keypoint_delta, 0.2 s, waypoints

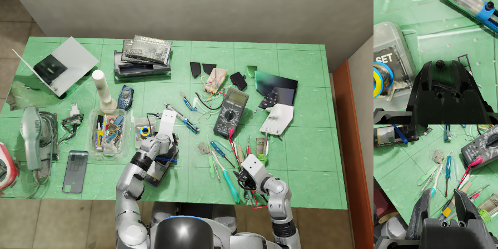R 181 963 163, -54 67 51, 69 0 72, 35. L -65 1079 312, 8 89 45, 99 0 -16, 31. Camera 1091, 1 95 31, 100 -1 0

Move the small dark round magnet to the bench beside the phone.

R500500500497500497503500503 L500501499474500505525499496
